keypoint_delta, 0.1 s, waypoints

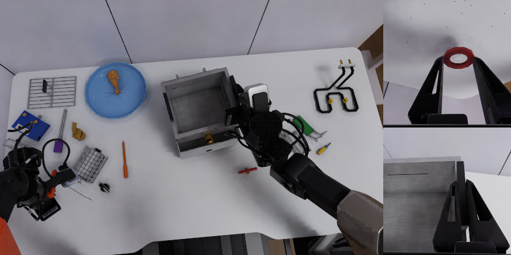R 106 606 266, -27 30 91, 96 6 27, 9. L -404 797 -1, -20 97 -17, 65 0 -76, 32. Camera 837, 0 96 27, 100 0 0

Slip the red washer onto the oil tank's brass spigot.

R499515498507502502491501498 L501500499478500526519500477
